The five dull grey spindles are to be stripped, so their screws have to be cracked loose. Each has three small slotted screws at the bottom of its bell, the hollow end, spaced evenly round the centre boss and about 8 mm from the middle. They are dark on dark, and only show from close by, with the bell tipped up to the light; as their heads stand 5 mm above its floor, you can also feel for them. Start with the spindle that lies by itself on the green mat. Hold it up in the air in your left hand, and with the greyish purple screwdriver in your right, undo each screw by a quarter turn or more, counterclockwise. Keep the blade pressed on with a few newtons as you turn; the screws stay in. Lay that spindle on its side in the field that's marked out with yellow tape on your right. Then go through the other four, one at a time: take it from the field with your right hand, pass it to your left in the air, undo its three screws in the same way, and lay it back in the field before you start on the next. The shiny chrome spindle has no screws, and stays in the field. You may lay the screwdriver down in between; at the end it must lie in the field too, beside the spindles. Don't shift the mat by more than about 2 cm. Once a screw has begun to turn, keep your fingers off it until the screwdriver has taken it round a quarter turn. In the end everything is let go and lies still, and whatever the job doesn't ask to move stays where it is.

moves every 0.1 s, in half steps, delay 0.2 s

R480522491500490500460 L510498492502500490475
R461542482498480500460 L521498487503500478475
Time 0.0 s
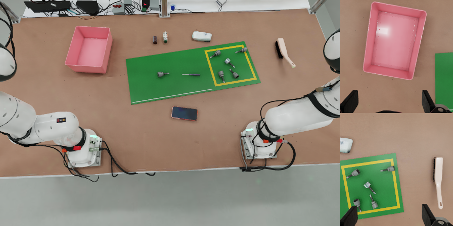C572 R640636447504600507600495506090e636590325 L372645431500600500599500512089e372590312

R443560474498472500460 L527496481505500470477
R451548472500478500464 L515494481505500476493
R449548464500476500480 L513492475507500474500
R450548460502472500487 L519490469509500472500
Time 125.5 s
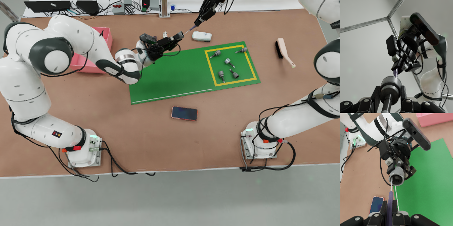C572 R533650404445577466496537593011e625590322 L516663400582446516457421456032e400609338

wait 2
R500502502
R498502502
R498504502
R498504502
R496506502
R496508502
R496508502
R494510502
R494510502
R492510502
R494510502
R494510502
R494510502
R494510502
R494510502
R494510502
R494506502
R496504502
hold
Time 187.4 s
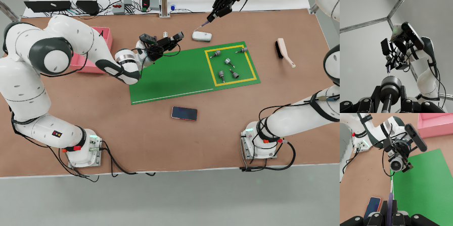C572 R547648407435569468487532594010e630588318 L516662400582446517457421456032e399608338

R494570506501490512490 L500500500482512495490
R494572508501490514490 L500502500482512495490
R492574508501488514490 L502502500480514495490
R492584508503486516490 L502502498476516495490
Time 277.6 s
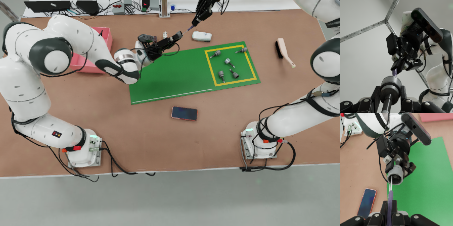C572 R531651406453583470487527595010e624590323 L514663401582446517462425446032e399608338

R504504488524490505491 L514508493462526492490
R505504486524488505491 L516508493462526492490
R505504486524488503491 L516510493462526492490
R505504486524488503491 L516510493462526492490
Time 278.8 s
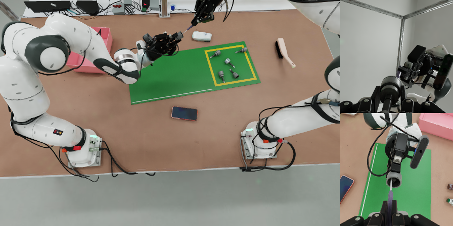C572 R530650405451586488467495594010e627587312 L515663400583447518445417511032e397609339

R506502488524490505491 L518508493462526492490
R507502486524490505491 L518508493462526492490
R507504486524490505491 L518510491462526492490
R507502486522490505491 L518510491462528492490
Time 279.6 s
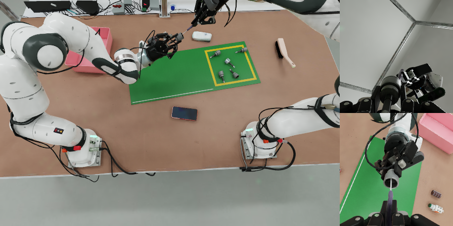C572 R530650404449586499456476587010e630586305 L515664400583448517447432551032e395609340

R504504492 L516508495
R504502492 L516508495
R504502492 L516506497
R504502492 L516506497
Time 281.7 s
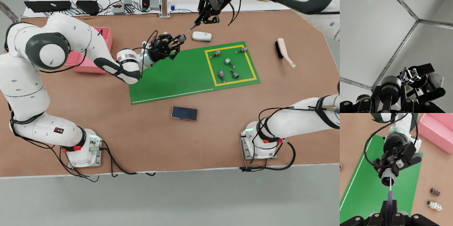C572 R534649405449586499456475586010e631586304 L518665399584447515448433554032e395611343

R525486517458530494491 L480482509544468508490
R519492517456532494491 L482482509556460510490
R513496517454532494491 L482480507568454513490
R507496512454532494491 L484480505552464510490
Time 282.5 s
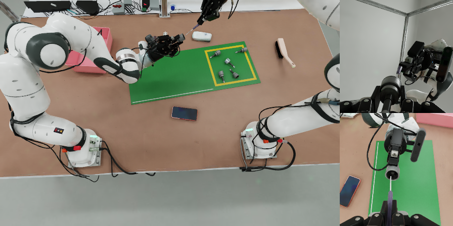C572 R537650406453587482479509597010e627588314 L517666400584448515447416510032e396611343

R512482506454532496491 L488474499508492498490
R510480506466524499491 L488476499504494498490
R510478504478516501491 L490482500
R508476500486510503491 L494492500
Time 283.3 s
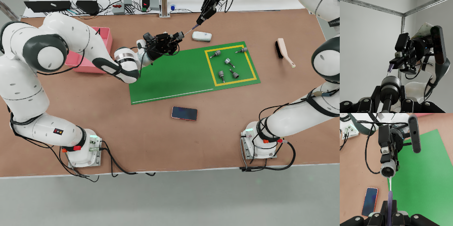C572 R536651407452582469498534594010e625590324 L516662399584448516446416505032e396608339

R508486498 L502504504
R504494498 L502502504
L502502504
R498502496 L502502504
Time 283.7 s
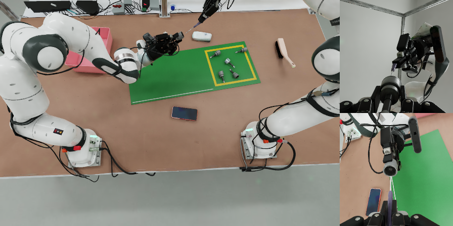C572 R538648408451581468499537593010e625590324 L515662399584448516446416505032e396608339

R498502496 L502502504
L502502504
L502502504
L502502504
L502502504
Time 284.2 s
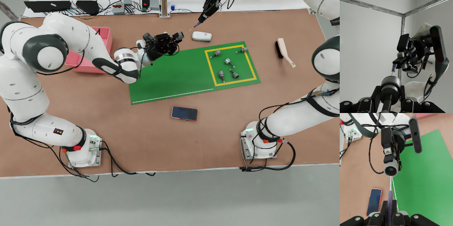C572 R538648407451581467499537593010e625590324 L515662399584448516446416505032e396608339

L502502504
hold
hold
L502498504
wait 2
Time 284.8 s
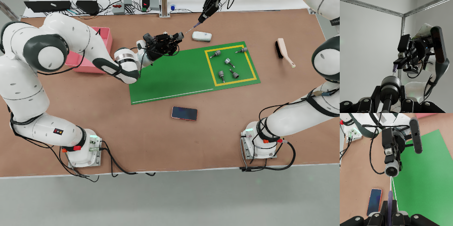C572 R538648407451581467499537593010e625590324 L515663400584448516446416505032e396609339

hold
hold
hold
hold
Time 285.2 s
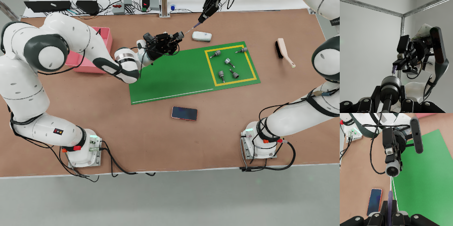C572 R538648407451581467499537593010e625590324 L516662400583447516446416505032e396609340

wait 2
R492496504
R486492503
R482496503
R480498501
R482502503500500502491
R484506503
R488510503
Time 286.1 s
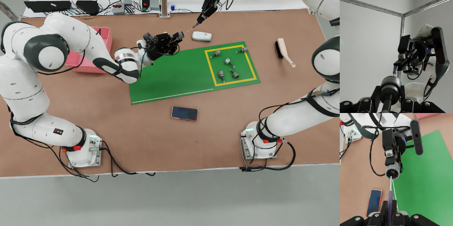C572 R536648407451581468499537593010e625590324 L516662400583447516446416505032e396609340

R490514504
R490514502
R492514502
R492512502
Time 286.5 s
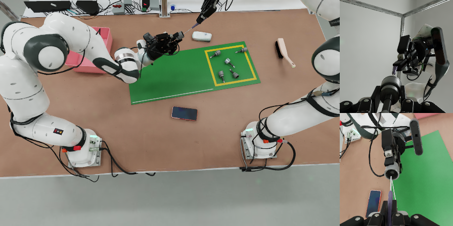C572 R536649407451581468499536593010e625590324 L516662400583447516446416505032e396609340

R490510502
R490508502
R488506501
R488506501
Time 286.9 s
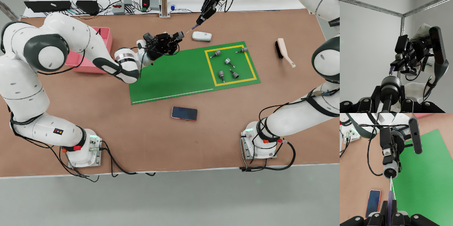C572 R536651407451581468500537593010e625590324 L516662400583447516446416505032e396609340

R488504501
R490504502
R490504502
R490502502
R490502502
R492502504
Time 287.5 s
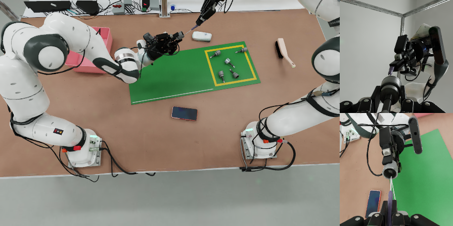C572 R535651407451581468500537593010e625590324 L516662400583447516446416505032e396609340

R496504504
R498504506
R500502506
R500498504
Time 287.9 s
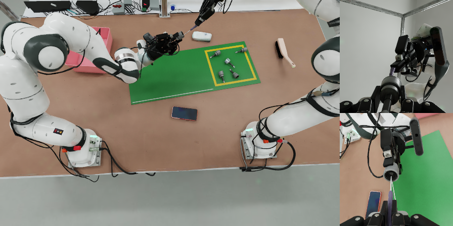C572 R534652406451581468499537593010e625590324 L516663400583447516446416505032e396609340

R500496504
R500494502
R500494502
R498496502
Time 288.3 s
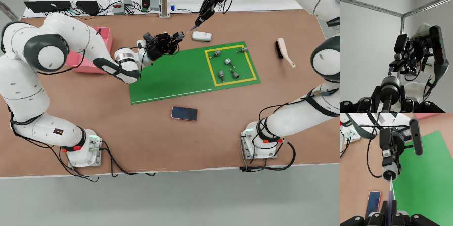C572 R534652407450580467499537593010e624591324 L516663400583447516446416506032e396609340

hold
hold
hold
hold
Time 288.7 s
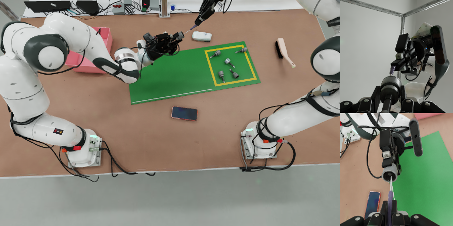C572 R534652407450580468499537593010e624591324 L516663400583447516446416506032e396609340

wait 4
R502498498
R502500496
R502500496
R502502496
R500504498
R500504498
R498506498
R498508498
R498508498
R498508498
R496508498
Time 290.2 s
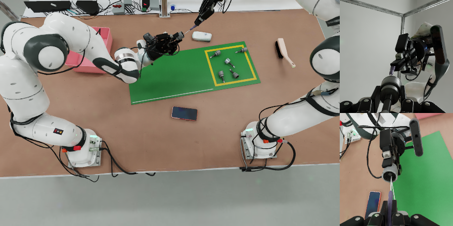C572 R534652407450580467498537593010e624591325 L516663400583447516446416506032e396609340

R498506498
R500504498
R500504500
hold
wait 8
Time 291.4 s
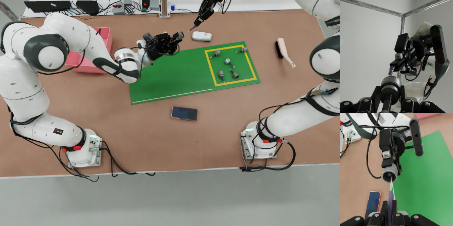C572 R533652407450580467498537593010e624591325 L516663400583447516446416506032e396609340

hold
hold
hold
hold
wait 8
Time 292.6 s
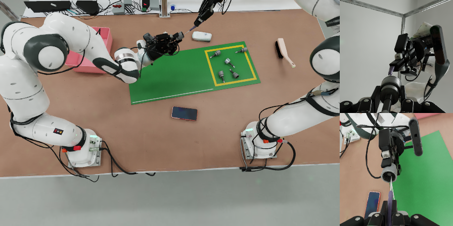C572 R533653407450580467499537593010e624591325 L516663400584448516446416506032e396609340

hold
R506496500
R510492500
R514488501
R518484503
R516484503
R514486501
R512488501
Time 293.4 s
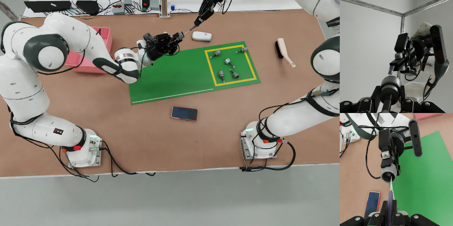C572 R534652407450581468499536593010e624591324 L516662400583447516446416506032e396609340

R510492498
R508494498
R506494498
R506496498498502498491
R506498496
R506498498
R506500498
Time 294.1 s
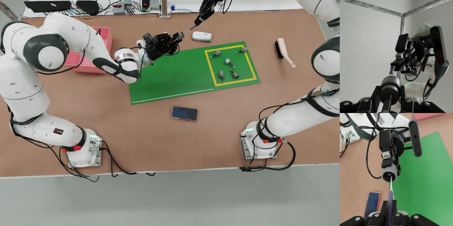C572 R534651407450581468499536593010e625590324 L516662400583447516446416506032e396609340

R506498500
R504498500
R504498500
R504498502
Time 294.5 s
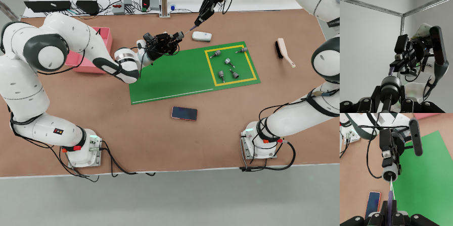C572 R534652406450581468500537593010e625590324 L515662400583447516446416506032e396609340

R506496502
R506496502
R506496502
R506496502
R506496502
R506498502
R506498502
R506500502
R504500502
hold
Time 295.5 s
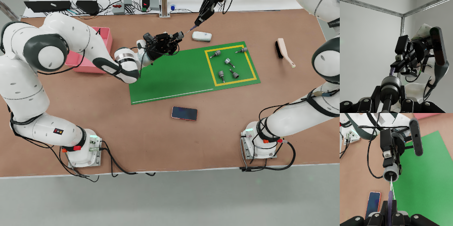C572 R534651406450581468500537593010e625590323 L515662400583447516446416506032e396609340

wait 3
R500502500
R498502500
R498504500
R496504500
R496506500
R496506500
R494508500
R494508500
R492506500
R492506500
R492506502
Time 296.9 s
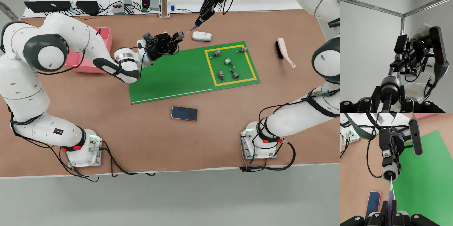C572 R534652406450581468500537593010e625590323 L516663400583447516446416506032e396609340

R492504502
R492504502
R492504502
R494504504
R496504504
R498504504
R498502504
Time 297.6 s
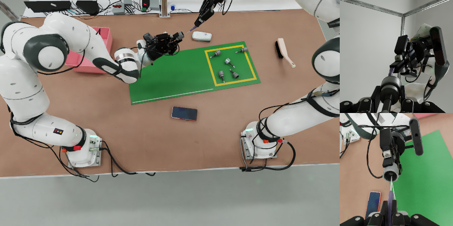C572 R534652406450581468500537593010e625590323 L516663400583447516446416505032e396609340

R498502504
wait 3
R496500500
R496500500
R494502500
R494502500
R492502500
R492504500
R492504500
R492504500
R492504500
R492504500
R492502500
R492502500
R492502500 L502496498
R492500500 L502496498
R494500500 L502496498
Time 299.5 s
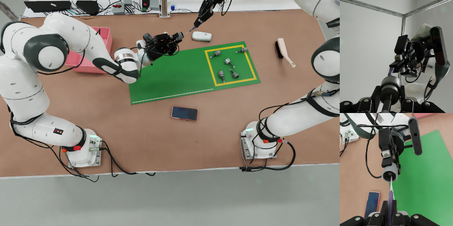C572 R533653406451581468500536593010e624590324 L515663400584448516446416506032e396609340

R494500500 L502496498
R504492502 L502496498
R514486505 L502496498
R522482505 L502496498
R528478505 L502496498
R524476505
R520476503
R514480501 L496506508
R512484499 L494508510
